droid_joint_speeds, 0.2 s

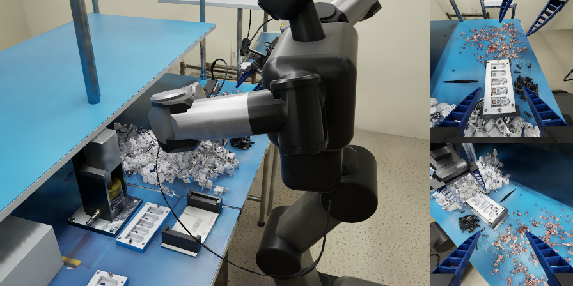R joints 81 -80 -48 -115 25 -37 -3, 252 -409 133, 57 45 -69, 61 -79 -2, 101. L joints -82 26 -82 -85 -78 -30 -58, 311 -225 92, -10 -77 -63, -99 10 5, 95. Camera -49 917 755, 26 -81 -54, -95 -30 0

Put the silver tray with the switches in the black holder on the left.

[-0.23, 0.16, 0.19, 0.05, -0.07, -0.03, -0.13, 0.01, -0.30, -0.36, -0.30, 0.24, -0.40, 0.26, -0.71, 0.08]
